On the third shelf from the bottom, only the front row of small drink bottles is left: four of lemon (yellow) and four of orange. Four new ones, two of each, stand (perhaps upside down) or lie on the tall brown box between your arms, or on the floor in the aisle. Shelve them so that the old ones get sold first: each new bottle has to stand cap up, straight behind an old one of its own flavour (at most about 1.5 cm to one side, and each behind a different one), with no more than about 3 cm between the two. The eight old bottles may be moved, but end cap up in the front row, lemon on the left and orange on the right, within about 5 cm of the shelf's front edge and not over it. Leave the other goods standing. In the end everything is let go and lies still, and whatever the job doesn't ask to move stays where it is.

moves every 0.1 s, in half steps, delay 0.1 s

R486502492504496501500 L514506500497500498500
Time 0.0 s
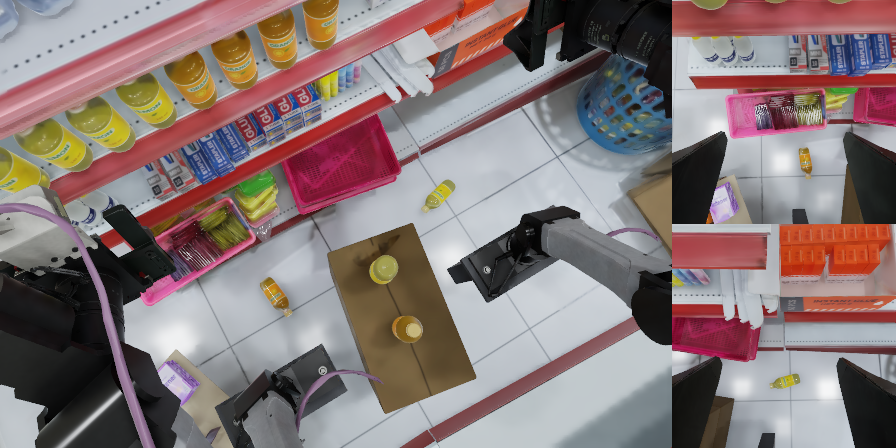C578 R568624347461552576588498547087 L430625270461553575589500546087

R471506485509490501500 L527512499495502494500
R435516460524478504481 L563526493486504488471
R407524440533466508481 L591536485480504483471
R380534414541456514489 L620546474474506482484
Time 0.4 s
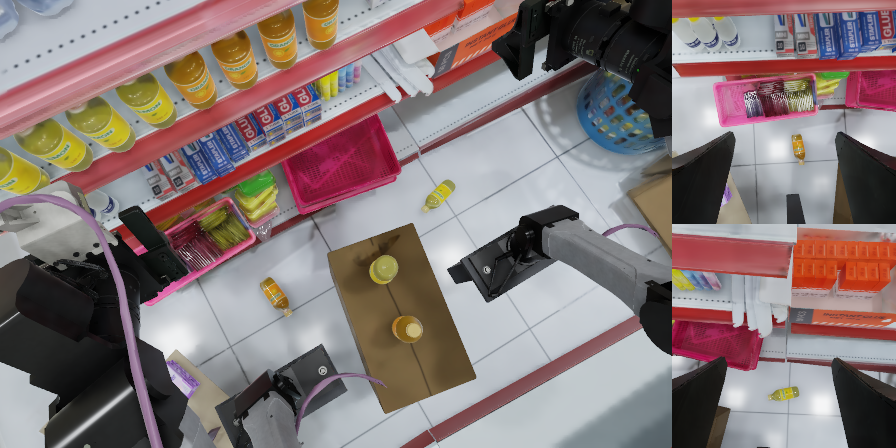C578 R555625340445537575578492562069 L444631269472565571592497539059

R369542404543452518500 L632552465469504481500
R372550396541454521500 L635560457467504482500
R380558399540458520500 L630560457465504480500
R407554413532468517500 L626558459465502483500
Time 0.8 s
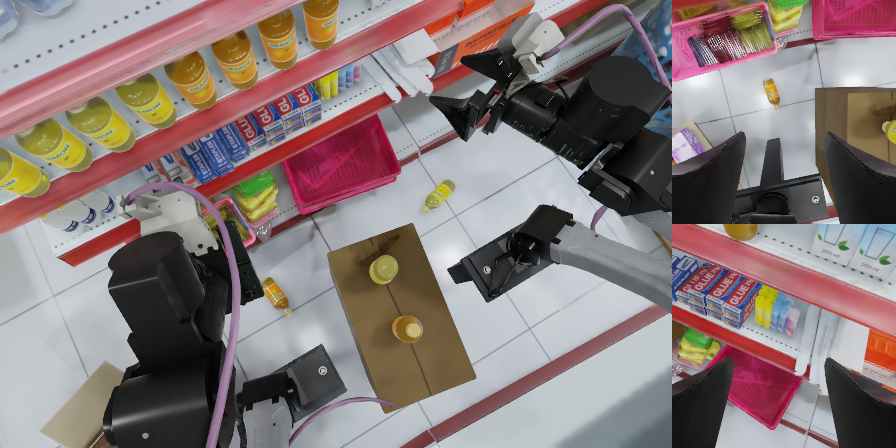C578 R529630321418506557555484582069 L471642262490582556597494525058

R429550426528478512500 L626556463467502484500
R460536453521490508500 L630556461468500490500
R476530468516496501500 L633562459467498494500
R491524491509502497500 L639560455471496499500
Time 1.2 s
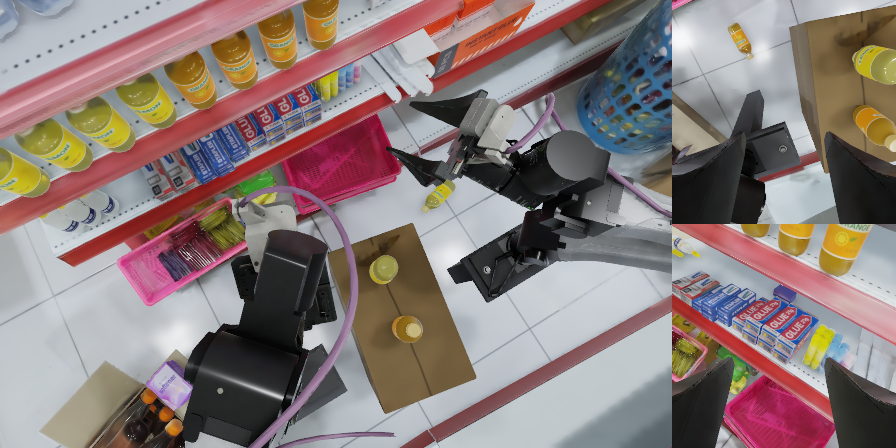C578 R521634312412494548548479585069 L492650255501591541599493514058

R497518500505504496500 L639560451476492503500
R500512503 L637558447482490505500
R500510500 L634556445489488505500
R498510499 L617548455495486504500
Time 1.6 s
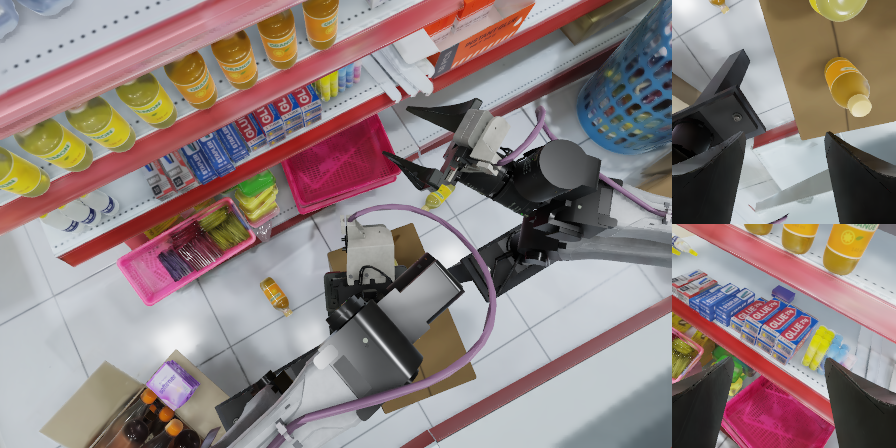C578 R521635312413494549549477584069 L516661244498597525600500507058

R498510499 L604538466500484500500
R498508499 L576518482505484496500
R500504500 L561502494507488493500
L538490505507490493500
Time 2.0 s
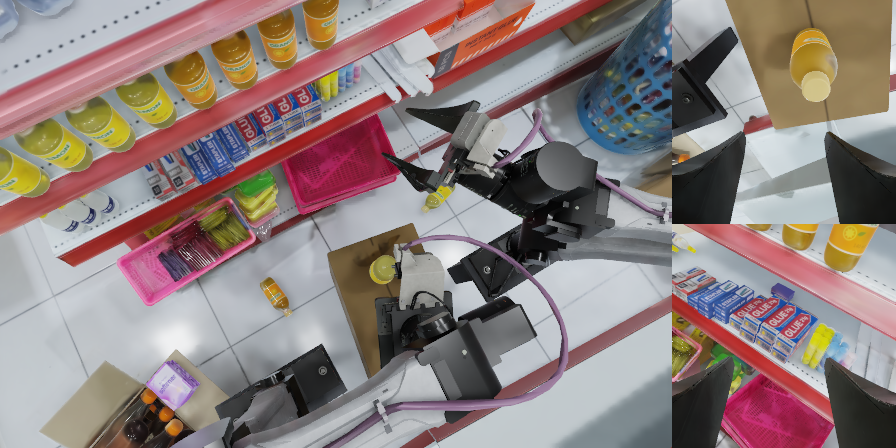C578 R521636312413494549549476584069 L529669237494597522599504511058

L526488511509492494500
L518488513509494494500
L517486514508498496500
L515486513506498495500
